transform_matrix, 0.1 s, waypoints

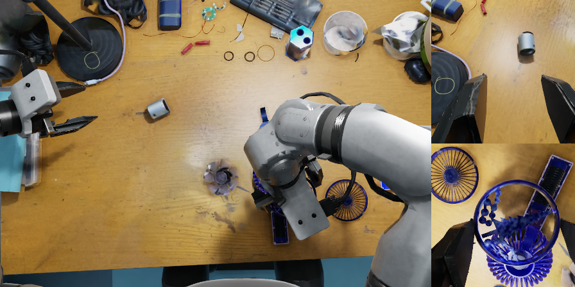R 160 -88 61, -30 -23 -92, -42 90 -9, 74. L 314 232 105, 29 -71 -64, -93 -38 0, 47. Camera 165 -4 714, 12 5 -99, -4 -100 -6
right matrix: -0.853 -0.425 -0.303 0.160 -0.366 0.901 -0.233 -0.088 0.372 -0.088 -0.924 0.061; gripper: 0.074
left matrix: 0.246 -0.926 0.287 0.314 -0.596 -0.378 -0.709 0.232 0.765 0.003 -0.644 0.105; gripper: 0.047

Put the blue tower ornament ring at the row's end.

right matrix: -0.932 0.051 -0.360 0.167 0.080 0.994 -0.068 -0.025 0.355 -0.092 -0.930 0.061; gripper: 0.067
left matrix: 0.246 -0.913 0.327 0.322 -0.563 -0.409 -0.718 0.243 0.789 -0.008 -0.614 0.114; gripper: 0.046
